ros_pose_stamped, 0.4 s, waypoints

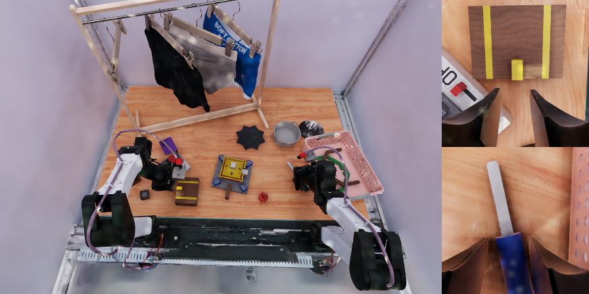R 252 -275 20, 74 19 -64, 29 -96 5, 43. L 184 240 77, -1 -64 -77, -100 2 -1, 31. Camera -165 40 956, 51 2 -86, 2 -100 -1
right_pose: {position: {x: 0.2518, y: -0.2755, z: 0.0198}, orientation: {x: -0.895, y: -0.144, z: -0.419, w: 0.041}}
right_gripper: {position: 0.0429}
left_pose: {position: {x: 0.1845, y: 0.2399, z: 0.0768}, orientation: {x: 0.657, y: -0.674, z: 0.239, w: 0.239}}
left_gripper: {position: 0.0309}

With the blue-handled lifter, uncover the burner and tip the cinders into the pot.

right_pose: {position: {x: 0.2518, y: -0.2754, z: 0.0198}, orientation: {x: -0.895, y: -0.144, z: -0.420, w: 0.041}}
right_gripper: {position: 0.0430}
left_pose: {position: {x: 0.1820, y: 0.2395, z: 0.0760}, orientation: {x: 0.657, y: -0.673, z: 0.235, w: 0.243}}
left_gripper: {position: 0.0303}
